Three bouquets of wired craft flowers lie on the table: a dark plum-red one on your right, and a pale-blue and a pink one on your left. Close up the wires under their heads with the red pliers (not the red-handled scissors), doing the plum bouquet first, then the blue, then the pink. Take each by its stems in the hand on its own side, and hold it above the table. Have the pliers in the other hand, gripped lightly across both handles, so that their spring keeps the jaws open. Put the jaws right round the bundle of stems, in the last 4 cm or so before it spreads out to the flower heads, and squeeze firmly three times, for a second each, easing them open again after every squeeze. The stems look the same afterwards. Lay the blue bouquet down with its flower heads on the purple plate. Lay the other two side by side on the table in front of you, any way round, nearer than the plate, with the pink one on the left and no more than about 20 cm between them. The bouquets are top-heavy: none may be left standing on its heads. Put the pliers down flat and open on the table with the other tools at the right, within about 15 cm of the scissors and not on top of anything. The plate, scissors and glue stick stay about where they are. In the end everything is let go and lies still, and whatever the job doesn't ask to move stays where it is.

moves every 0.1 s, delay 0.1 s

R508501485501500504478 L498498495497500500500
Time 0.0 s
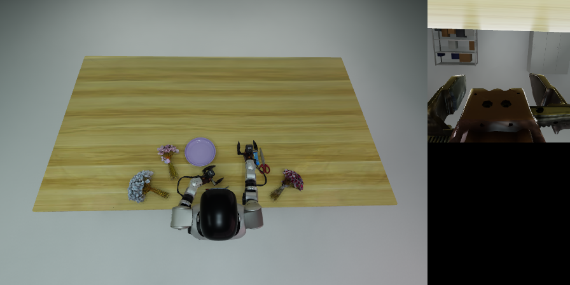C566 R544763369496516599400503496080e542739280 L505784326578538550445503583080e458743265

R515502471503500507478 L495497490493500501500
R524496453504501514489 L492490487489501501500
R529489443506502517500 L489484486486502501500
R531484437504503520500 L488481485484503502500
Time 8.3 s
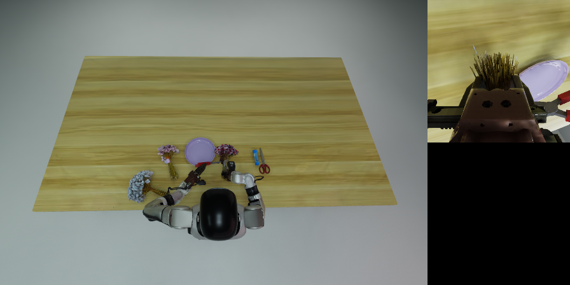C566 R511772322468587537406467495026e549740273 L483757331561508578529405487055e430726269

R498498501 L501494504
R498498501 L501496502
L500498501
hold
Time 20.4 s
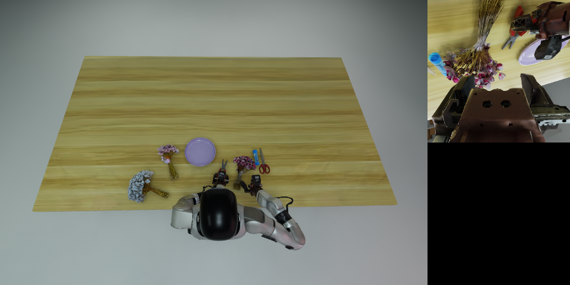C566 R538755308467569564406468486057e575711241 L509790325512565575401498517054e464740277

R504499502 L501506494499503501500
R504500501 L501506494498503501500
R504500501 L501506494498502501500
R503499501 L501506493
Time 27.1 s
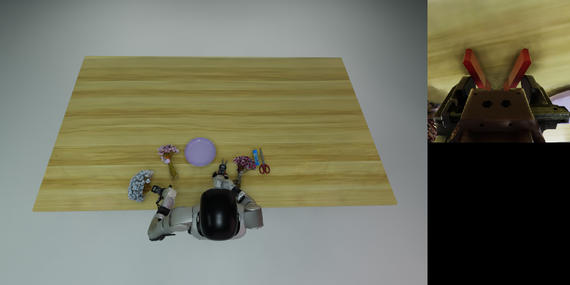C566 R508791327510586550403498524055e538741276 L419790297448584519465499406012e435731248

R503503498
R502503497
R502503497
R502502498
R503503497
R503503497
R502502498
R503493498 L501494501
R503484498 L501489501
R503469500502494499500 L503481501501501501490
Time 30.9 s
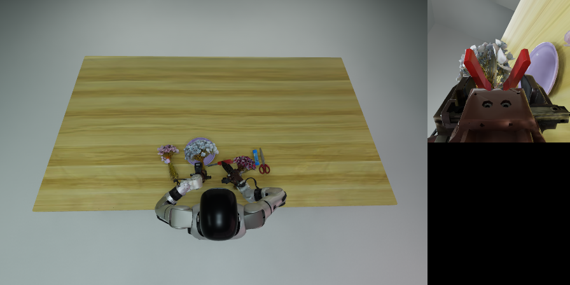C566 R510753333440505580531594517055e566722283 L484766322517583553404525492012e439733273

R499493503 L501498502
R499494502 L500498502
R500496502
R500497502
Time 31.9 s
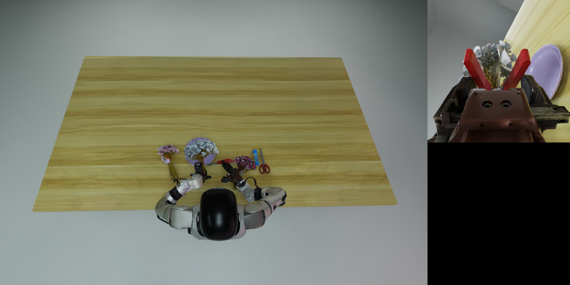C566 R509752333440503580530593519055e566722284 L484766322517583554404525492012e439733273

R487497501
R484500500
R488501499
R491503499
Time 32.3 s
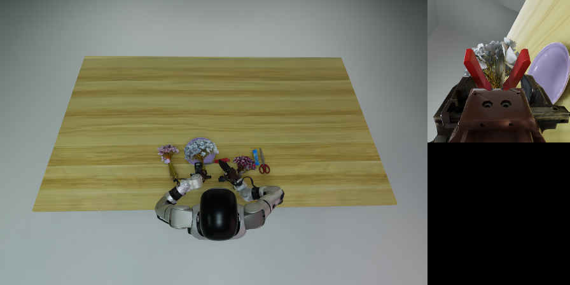C566 R505750334440503580530593519055e564723285 L484766323517583554404525492012e439733273

R492504499
R490505499
R492504499
R493504499
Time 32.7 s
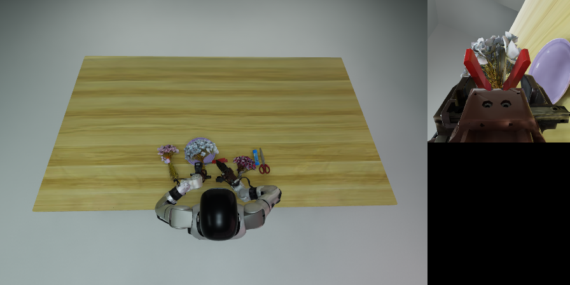C566 R502751334440503580530593519055e561724286 L484766323517583554404525492012e439733273

R493504499
R494504499
R496502499
R498502499
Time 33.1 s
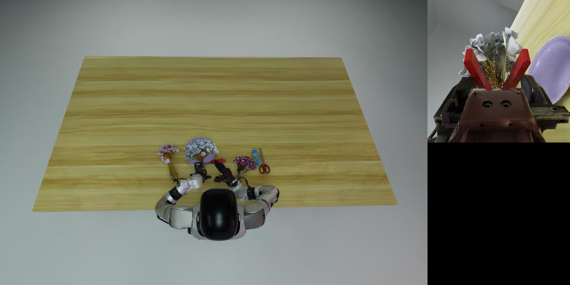C566 R500752334440503580530593519055e560726287 L484766323517583554404525492012e439733273

R498502498500500500490
R498501498
R498501498500499500462
R499502499500499500465
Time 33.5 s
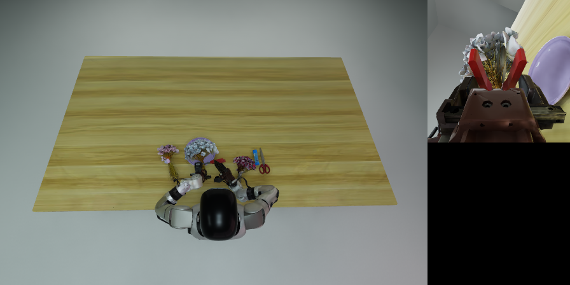C566 R500752334441503580531593519043e559726287 L484766323517583554404525492012e439733273

R499501499500499500478
R499501499499499500484
R499501499499500500484
R499501499499500500484
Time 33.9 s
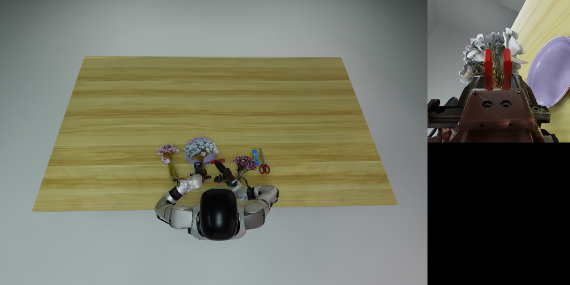C566 R500752334440502580531593520031e559726287 L484766323517583554404525491012e439733273

hold
hold
hold
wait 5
R500500500500500500522
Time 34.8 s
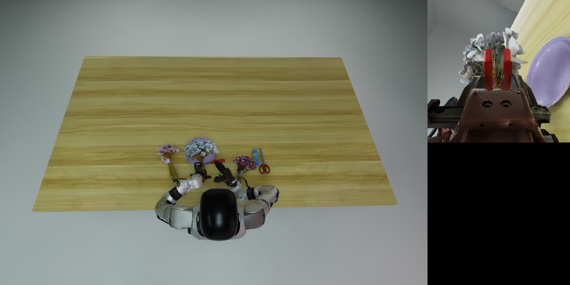C566 R500752334441503580531593520031e559726287 L483766323517583554404525491012e439733273

R500500500500500500522
R500499501501500500512
R502498502
R502499502
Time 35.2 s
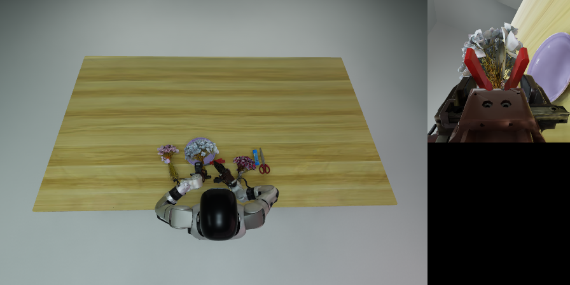C566 R499753333440504580530593519054e559726287 L484765323518582554404526492012e439733273

R502499502
R502499502
hold
R501499501500500500461
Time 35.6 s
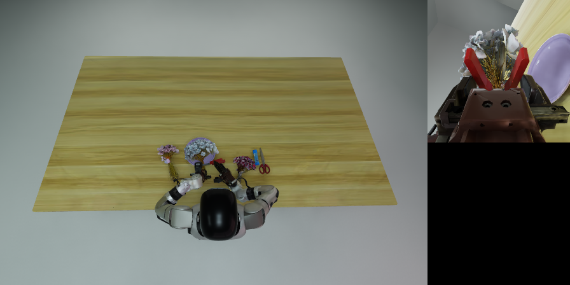C566 R499753333440503580531593520054e559726287 L484766323517583554404525492012e439733273

R500500500500500500461
R500501500499500500473
R500502499499500500483
R499502499499500500483
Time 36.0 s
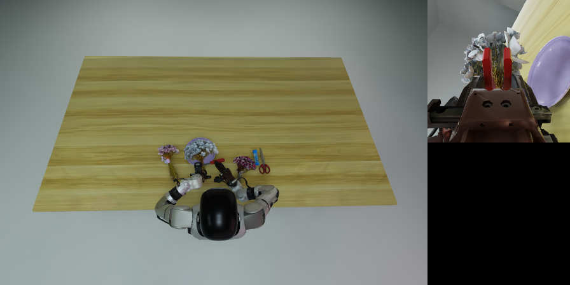C566 R499752334440502580530593520032e559726287 L483766323516583554404525491012e439733273

R499501499499500500483
R500502499
hold
R500501500
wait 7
R500500500500500500520
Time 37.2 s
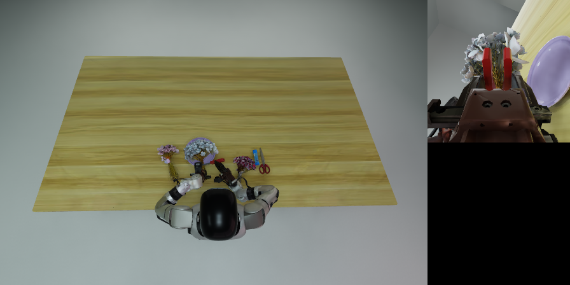C566 R499752334440502580530593520032e559726287 L484766323517583554404525491012e439733273

R500500500500500500520
R500499500500500500512
R500498500 L498501500
R500498500 L498501500
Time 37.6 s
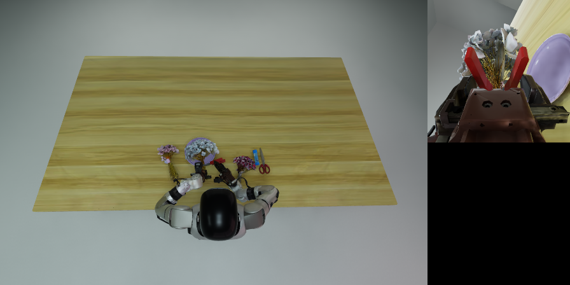C566 R499753333440504580531593519053e559726287 L484765323518582554404526492012e439733273

R500498500
R499498500
hold
R500499500501500500461
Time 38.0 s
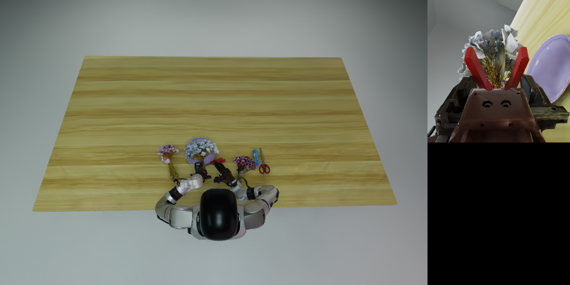C566 R499753333440504580531593519053e559726287 L484765323517582554404526492012e439733273

R499499500501500500461
R499500500500500500473
R500501499500499500482
R500501500500499500482
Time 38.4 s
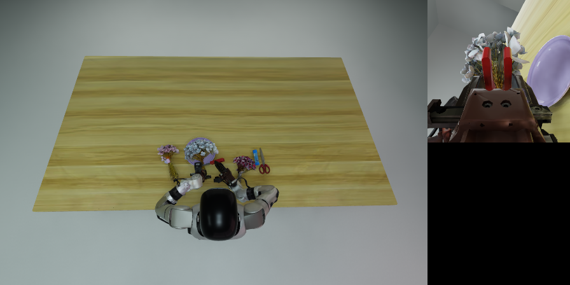C566 R499752334440502580530593520032e559726287 L483766323516583554404525491012e439733273

R500501500500500500482
hold
hold
hold
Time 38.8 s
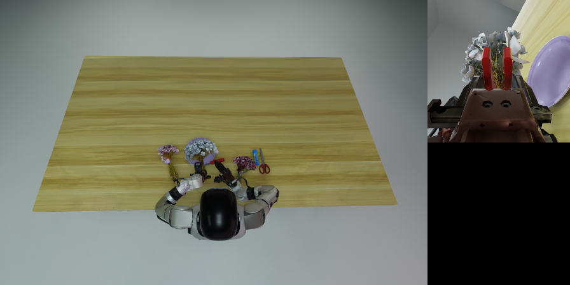C566 R499752334440502580530593520032e559726287 L484766323517583554404525491012e439733273

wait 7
R500500500500500500520
R500500500500500500520
R500499500500500500512
R500498500 L498502500
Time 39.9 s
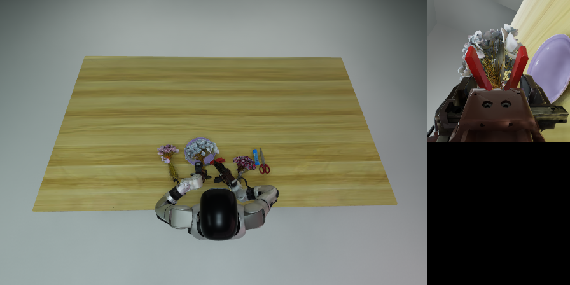C566 R499753333440504580531593519053e559726287 L484765323518582554404526492012e439733273

R500498500 L498502500
R500498500 L499501500
R500498500
hold
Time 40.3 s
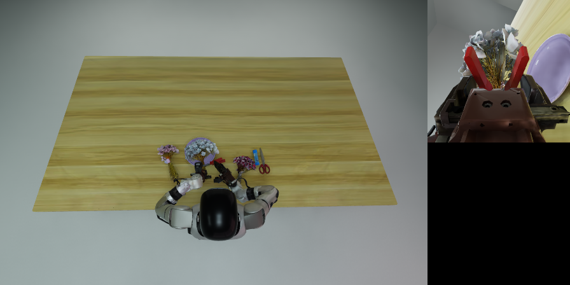C566 R499753333440504580531593519054e559726287 L484765323517582554404526492012e439733273

hold
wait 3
R506498501
R512497502501500501500
R518495502
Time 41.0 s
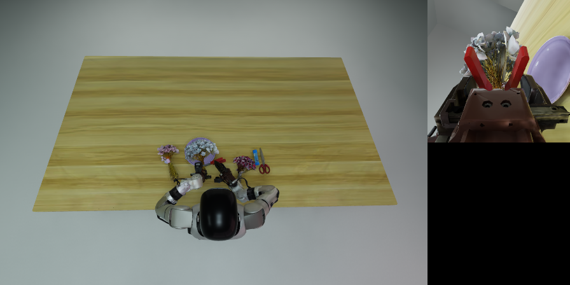C566 R501752334440503580531593520054e560725286 L484765323517583554404525492012e439733273

R522494502501500504500
R525495502501500504500 L493504504501503502490
R525496501501500504500 L487507508502506504490
R520496502500500503500 L478510514504514509490
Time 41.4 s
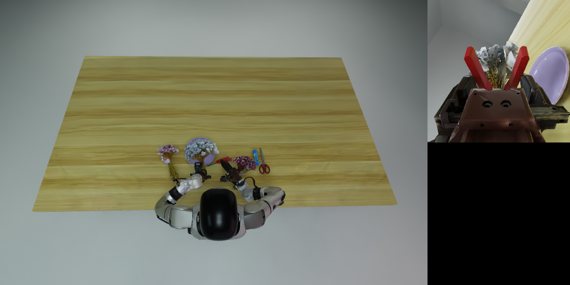C566 R509750334440499580529593522054e565722284 L483766323518583553403525494012e438732273

R517498502 L471510519506520513490e485483507
R509499501 L466510520505526516490e484478510
R505501501 L465509520504528516490
R502501501 L468515518503524514490
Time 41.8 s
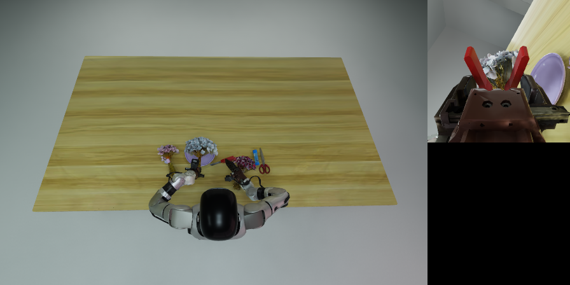C566 R514749335440498580527594523054e568719282 L472769331521582554404508525012e433726276

R502502501 L474524511501520511490
R502502501 L484528506500511507490
R503502501 L488526505501504504490
R502501501 L494524504
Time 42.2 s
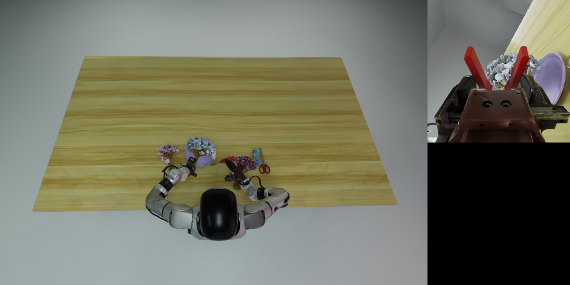C566 R514749335440498580527594522054e568719282 L467777332523584549409500542012e432723279

L494524503
L495519503
L495514503
L495507503
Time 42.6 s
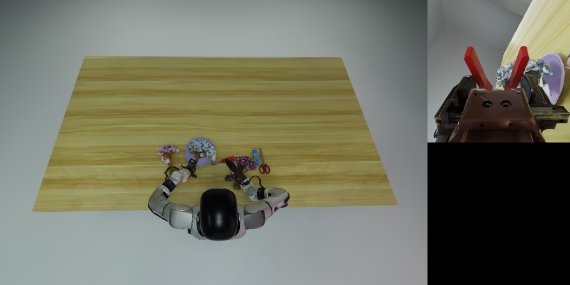C566 R514749335440498580527594522054e568719282 L467785333523584550409500542012e434726279

L496503502
L497500502
L498500502
L497500502
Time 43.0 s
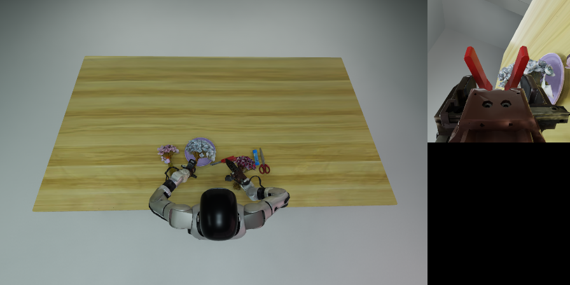C566 R514749335440498580527594522054e568719282 L466786333523584550409500542012e434726279

L497500502
L497499501
L498499501
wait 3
L499499500500500500540
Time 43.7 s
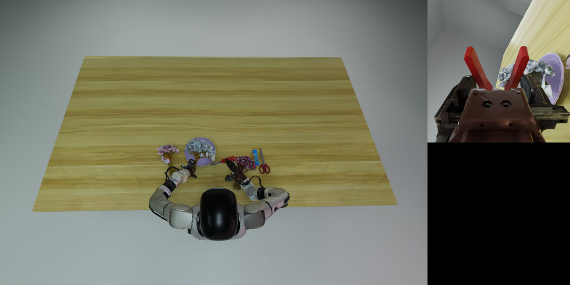C566 R514749335440498580527594522054e568719282 L466787333523584550409500542012e434726279

L499500500500500500540
L500500500500500500537
L500501500499500500517
L500501499499500500505
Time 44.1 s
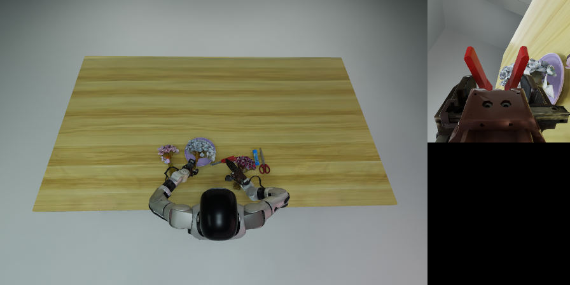C566 R514749335440498580527594522054e568719282 L466786333522583551409499542057e434726279

hold
hold
hold
L499491498
L497483496
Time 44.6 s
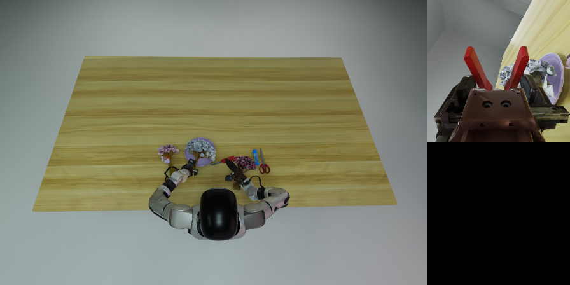C566 R514749335440498580527594522054e568719282 L465786333522584550409499542058e434725278

L489469490500496499500
L481461483499492499500
L469461480499482498509
L463466481498474497508
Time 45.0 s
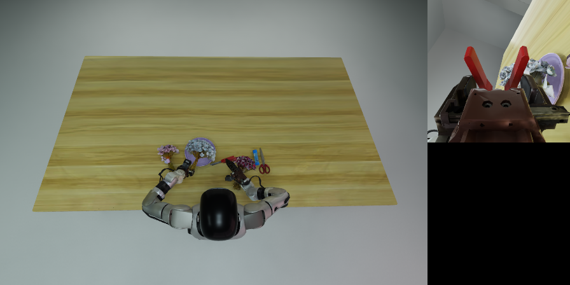C566 R514749335440498580527594522054e568719282 L458777329517584551406498535059e428720274

L457480490499467497500
L455491500500464497500
L457512512500462499500
L456526519500462501500
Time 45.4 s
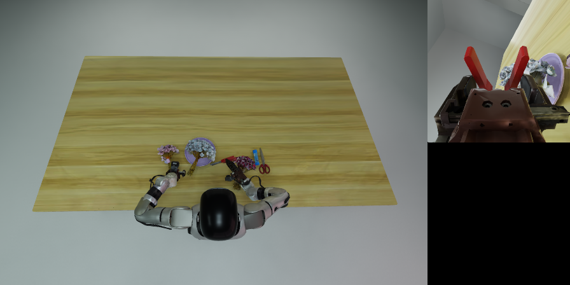C566 R514749335440498580527594522054e568719282 L444772325498586552400500497065e424717267

L468534516499471501500
L475536508498479503500
L485523502499489503500e512515504
L490511499499495503500
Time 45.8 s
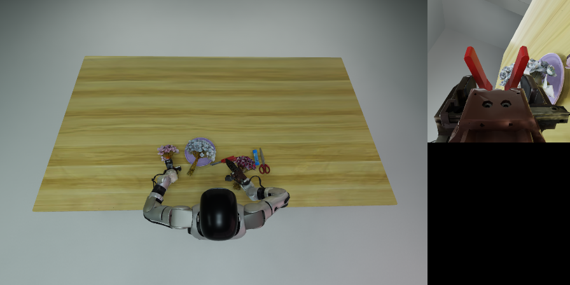C566 R514749335440498580527594522054e568719282 L436782330483586548407501465065e429724270

L493501499
L496500500
hold
hold
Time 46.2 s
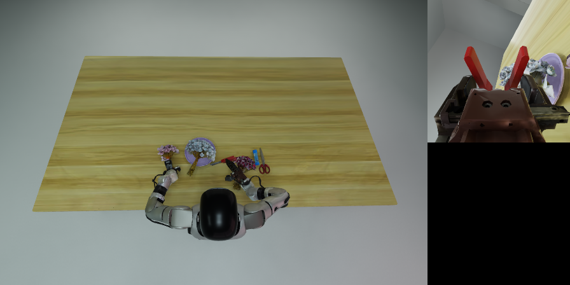C566 R514749335440498580527594522054e568719282 L434784330480586547407500462065e431726270

hold
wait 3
L499506501
L499511501501501500500
L499510501
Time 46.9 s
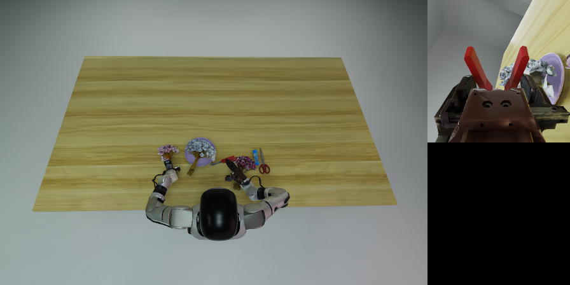C566 R514749335440498580527594522054e568719282 L434785330480586547408499462065e431726270

L499510499
L500510499
L500510500
L500509500
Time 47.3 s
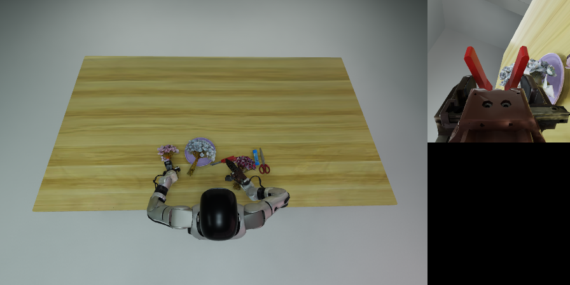C566 R514749335440498580527594522054e568719282 L433788331480586548407499462065e432728271

L500509499
L500510499
L500508499
L500505499500501500460
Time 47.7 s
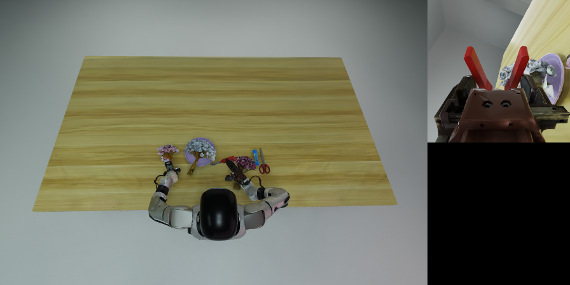C566 R514749335440498580527594522054e568719282 L433791331480586548408499462065e433729271

L501502499500501500460
L502501499500501500460
L501501499500500500468
L501501499500500500474
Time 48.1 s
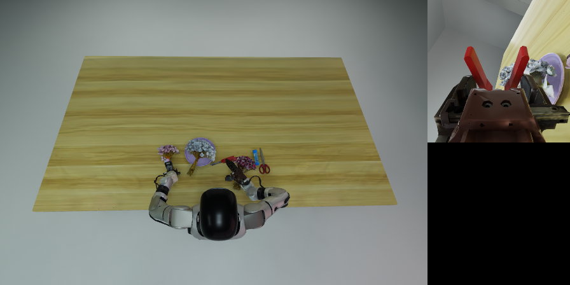C566 R514749335440498580527594522054e568719282 L433791331480585548407499462028e433729271

L501501499499500500474
L501501499499501500474
L501501499
hold
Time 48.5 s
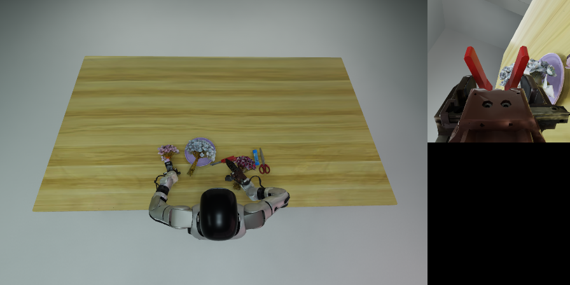C566 R514749335440498580527594522054e568719282 L433791331480585548407499462027e433729272

hold
hold
R500498500501500501500 L501491499
R500496499 L502482499
R500494499502501500500 L509467501506500499490
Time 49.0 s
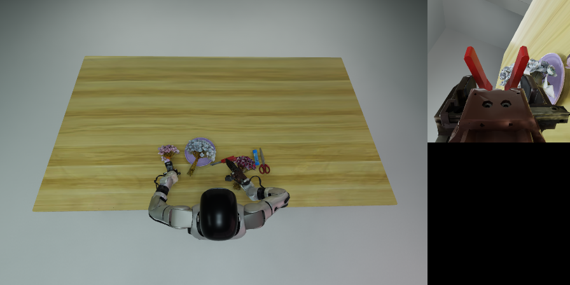C566 R514749335440498580526594522054e569719282 L433790330480586547407498464027e433728271

R499492498 L513455504511500499490
R499490498503501499500 L523445505521501499490
R498490497504501499500 L530440507529502498490
R498490497505501499500 L538440508535504498490
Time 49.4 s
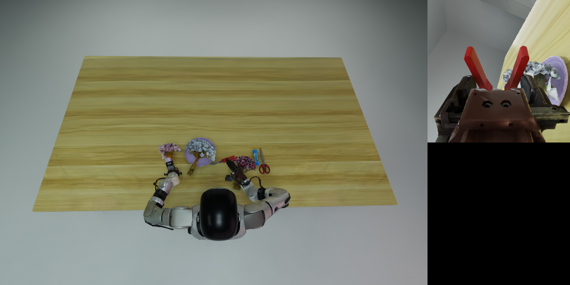C566 R515746334442496581527593524054e569719282 L441776328482578560406505466027e430727263

R498490497505501499500 L540439510537506500490
R498490497505501500500 L550447507532509499490
R499490498505501500500 L559456501526513499490
R499489499506501500500 L566473497510516496490
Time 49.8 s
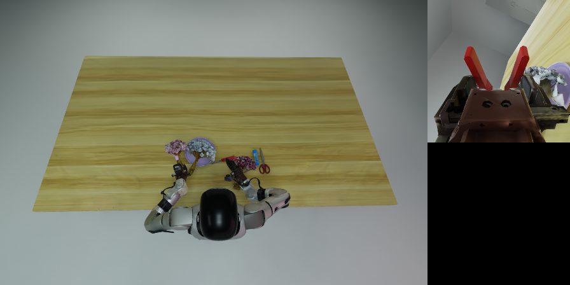C566 R515743334444491582528591529054e569719281 L457759330490551586404516479027e432730258

R499488499506500500500 L569485493497517495490
R500487500507500500500 L568496490483518493490
R501486501507500500500 L565504486474517491490
R501486502506500500500 L551502486475513492490
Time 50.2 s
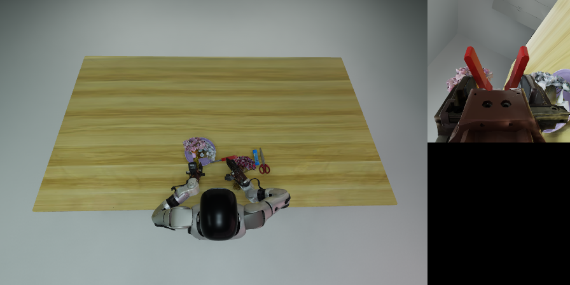C566 R515740334444487582529590534054e569719281 L477754330508556583402521495027e437734265

R500487501505500501500 L540500487478509494490
R499490500503499501500 L520501490487504497490
R499493500 L509501494493502498490
R498496500 L502502496
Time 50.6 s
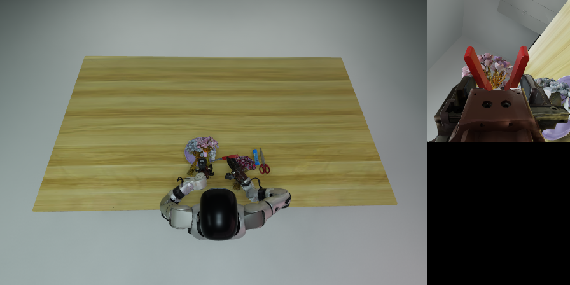C566 R516737335445484582529588537054e570718281 L490753328519571568404527499027e443735276

R498497499 L502500499
R498497500
R498497500 L502499500
R499498500 L502499500
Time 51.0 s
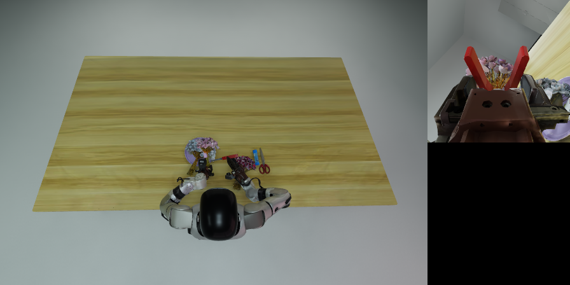C566 R515736335444483581528588538054e570718281 L490754327519572567404527499027e443735276

hold
hold
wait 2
R497499503
R494497505
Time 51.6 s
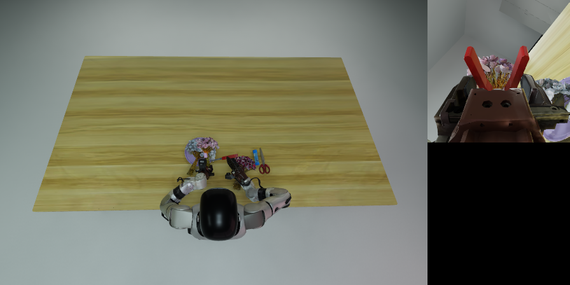C566 R515736335444483581528588538054e569718282 L490754327520572567404527499027e444735276

R488498507
R485500506
R489502504
R493504502
